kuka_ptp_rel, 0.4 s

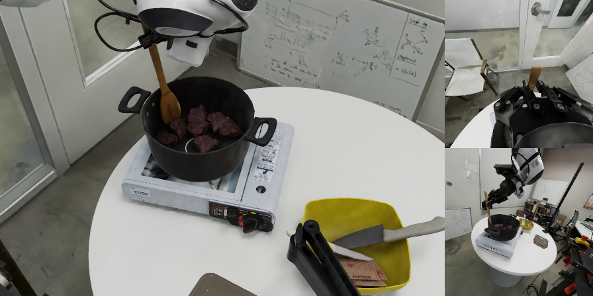R joints 50 50 -53 -94 94 104 60, 690 283 310, 10 75 -65, 99 -12 2, 23. Camera 87 -369 941, 53 41 -74, 61 -79 0

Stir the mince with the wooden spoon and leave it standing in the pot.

PTP_REL {A1 0.20, A2 0.11, A3 -0.29, A4 -0.20, A5 0.48, A6 -0.20, A7 -0.11}
GRIP(0.0)
